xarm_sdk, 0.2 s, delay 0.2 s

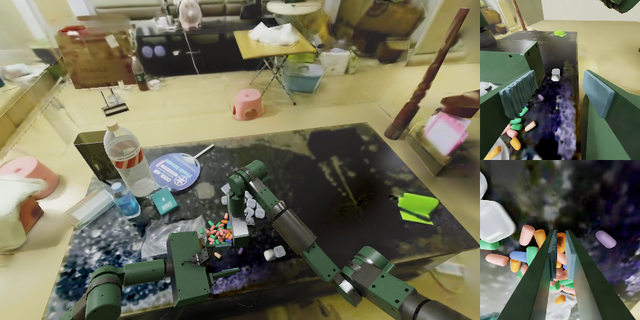R 494 11 12, 0 0 -100, -98 -18 0, 10. L 368 30 142, 30 -86 -42, -95 -33 -1, 61. Base. Camera 139 -1 757, 69 0 -72, 0 -100 0
right.set_servo_cartesian([493.5, 10.6, 12.1, 179.9, 0.2, -79.7])
right.set_gripper_position(95)
left.set_servo_cartesian([368.0, 29.6, 141.5, -179.2, -65.4, -71.7])
left.set_gripper_position(599)
base.move(0.0, 0.0, 0.0)

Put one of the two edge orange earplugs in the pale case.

right.set_servo_cartesian([492.0, 9.6, 13.2, 179.7, 0.0, -79.6])
right.set_gripper_position(60)
left.set_servo_cartesian([367.9, 29.6, 141.6, -179.1, -65.4, -71.8])
left.set_gripper_position(591)
